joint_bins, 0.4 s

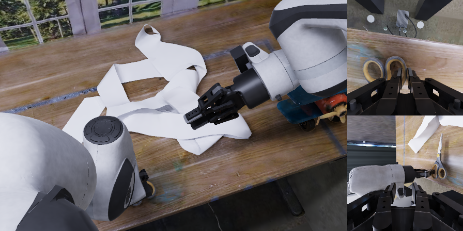R joints -5 -12 -3 -150 67 104 -92, 390 -89 277, 0 90 -43, 0 -43 -90, 30. L joints -8 7 -14 -156 5 163 101, 363 99 49, -1 0 -100, -13 99 0, 9. Camera 48 81 880, 51 -18 -84, -33 -94 0

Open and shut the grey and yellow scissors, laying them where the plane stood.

128 128 128 128 128 128 128 90 130 128 127 128 130 128 127 0
